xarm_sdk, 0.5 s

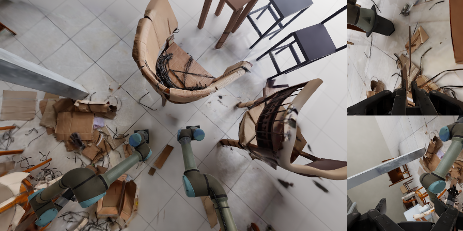R -381 55 955, 55 79 -26, -47 4 -88, 88. L -313 788 320, 58 -38 -72, -68 27 -68, 13. Camera 118 -27 1323, 9 -5 -99, -7 -100 4
right.set_servo_cartesian([-381.0, 55.0, 955.1, -106.3, 23.0, -41.4])
right.set_gripper_position(849)
left.set_servo_cartesian([-312.6, 788.5, 319.7, -136.7, -5.9, -117.2])
left.set_gripper_position(122)

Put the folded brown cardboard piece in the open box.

right.set_servo_cartesian([-540.0, 116.9, 887.6, -86.4, -3.1, -20.4])
right.set_gripper_position(850)
left.set_servo_cartesian([-429.0, 755.7, 339.0, -137.0, -5.2, -97.8])
left.set_gripper_position(3)
